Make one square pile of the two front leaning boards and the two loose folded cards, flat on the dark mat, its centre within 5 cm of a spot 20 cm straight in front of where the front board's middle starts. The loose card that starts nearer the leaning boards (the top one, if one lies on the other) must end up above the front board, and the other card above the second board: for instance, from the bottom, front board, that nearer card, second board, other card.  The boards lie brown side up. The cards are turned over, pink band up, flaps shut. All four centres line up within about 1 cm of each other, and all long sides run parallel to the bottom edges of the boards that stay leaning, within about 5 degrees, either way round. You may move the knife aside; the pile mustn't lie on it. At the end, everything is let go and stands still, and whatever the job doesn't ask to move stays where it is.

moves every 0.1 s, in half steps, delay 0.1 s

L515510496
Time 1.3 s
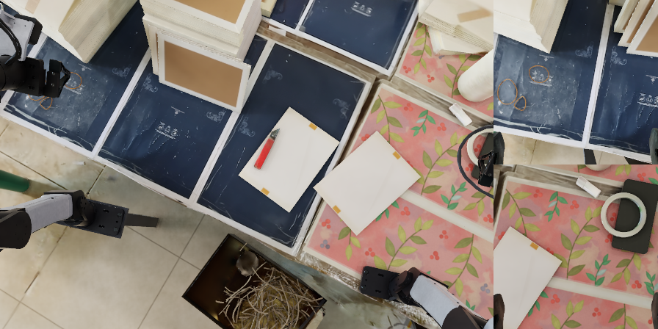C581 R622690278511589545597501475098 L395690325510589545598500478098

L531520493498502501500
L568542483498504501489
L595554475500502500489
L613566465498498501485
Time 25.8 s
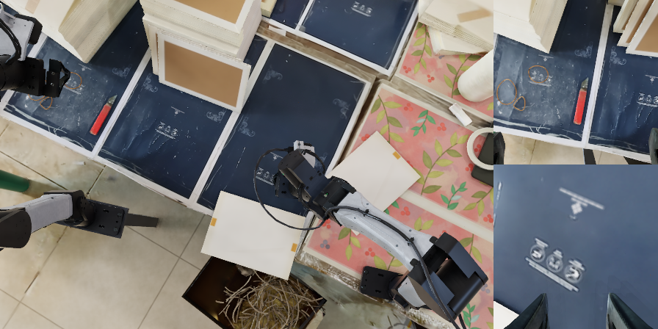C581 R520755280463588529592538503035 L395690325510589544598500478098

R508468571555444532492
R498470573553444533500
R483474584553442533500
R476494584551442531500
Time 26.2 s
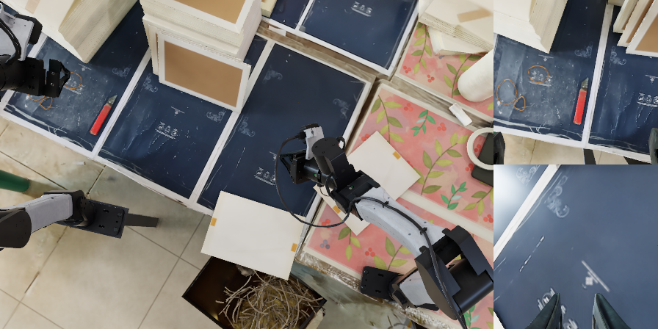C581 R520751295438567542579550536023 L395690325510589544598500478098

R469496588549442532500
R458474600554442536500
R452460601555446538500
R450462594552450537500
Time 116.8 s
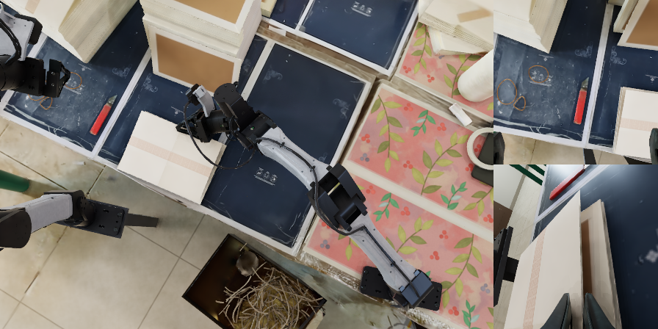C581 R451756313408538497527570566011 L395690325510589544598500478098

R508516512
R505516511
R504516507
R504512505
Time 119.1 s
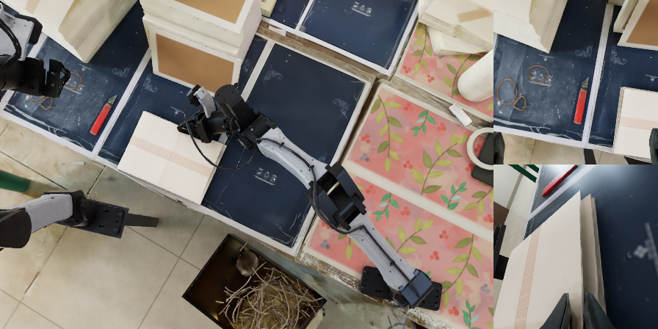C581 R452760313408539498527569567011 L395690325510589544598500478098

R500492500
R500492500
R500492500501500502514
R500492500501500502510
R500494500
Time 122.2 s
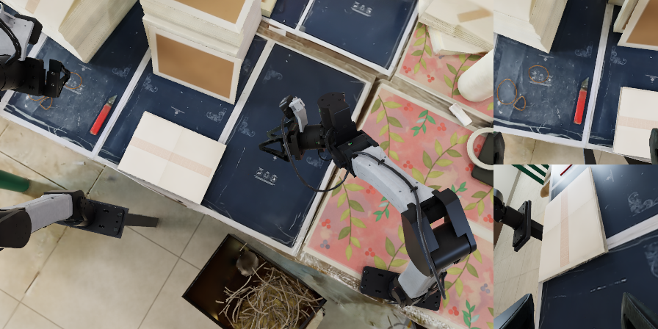C581 R507737300409541502532568565059 L395690325510589544598500478098

R490494486501490504500
R490492488502490506500
R491492492501492504500
R492494494501494504500
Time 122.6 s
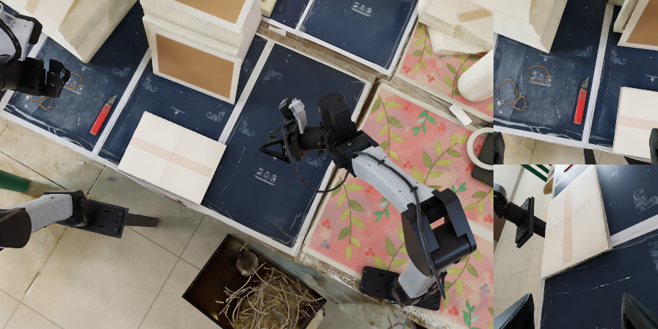C581 R507737298408540500529569566059 L395690325510589544598500478098

R493496498
R492496500
R494498502
R495498504
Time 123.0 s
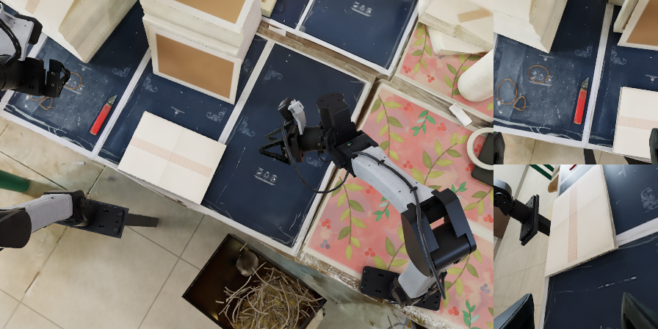C581 R507737297408539498527569567059 L395690325510589544598500478098

R497498505
R498498507
R497500505
R499502502
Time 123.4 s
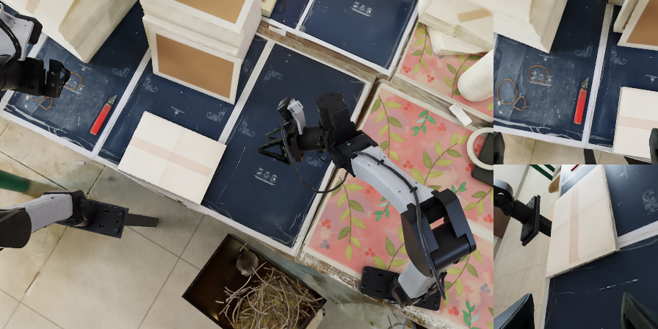C581 R506736298408538498527569567059 L395690325510589544598500478098

R501504502
R501506502
R501506502
R501506502
R500506500
R500504500
hold
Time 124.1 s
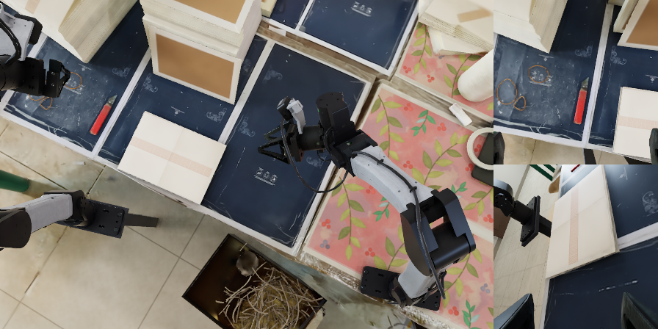C581 R506736298408538498527569568059 L395690325510589544598500478098

hold
hold
hold
hold
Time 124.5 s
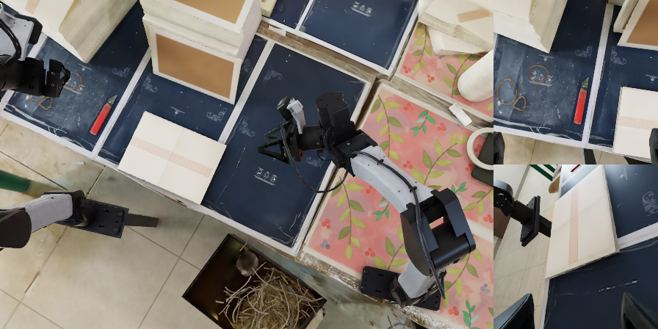C581 R506736298408538498527569568059 L395690325510589544598500478098

hold
hold
hold
hold
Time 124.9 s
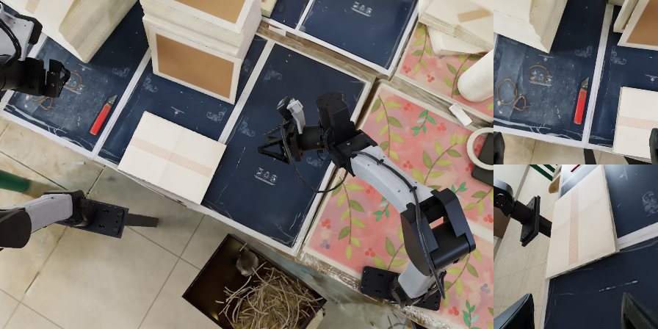C581 R506736298408538498527569567059 L395690325510589544598500478098

hold
hold
hold
hold
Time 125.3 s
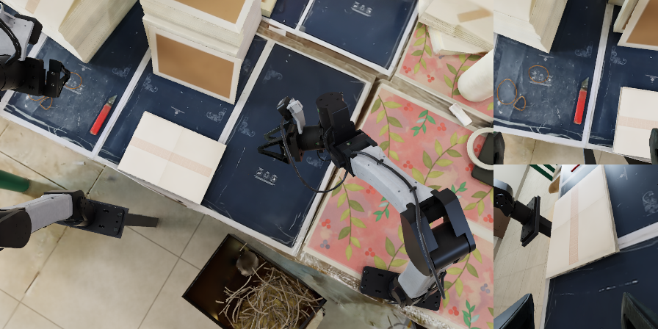C581 R506736298408538498527569567059 L395690325510589544598500478098

done
